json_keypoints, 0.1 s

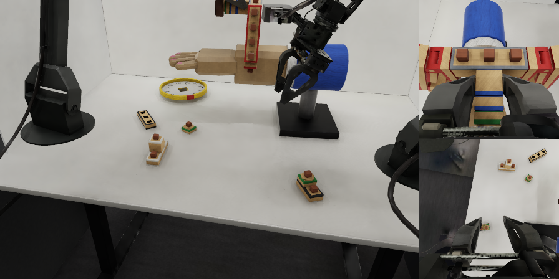R 180 -93 221, -10 43 -90, 98 18 -3, 52. L 446 33 338, 5 -71 -70, -100 -6 0, 31. Camera -451 -73 476, 84 17 -52, 20 -98 0
{"right": {"points": [192.5, -144.6, 329.1, 144.9, -99.8, 222.3, 215.3, -86.8, 220.4]}, "left": {"points": [440.0, 118.3, 422.3, 420.7, 31.5, 337.9, 471.2, 34.8, 338.1]}}

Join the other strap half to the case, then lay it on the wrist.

{"right": {"points": [192.4, -144.7, 329.1, 144.3, -99.8, 222.4, 215.9, -86.7, 220.5]}, "left": {"points": [438.1, 118.9, 414.2, 432.8, 33.3, 329.7, 452.7, 34.5, 329.6]}}
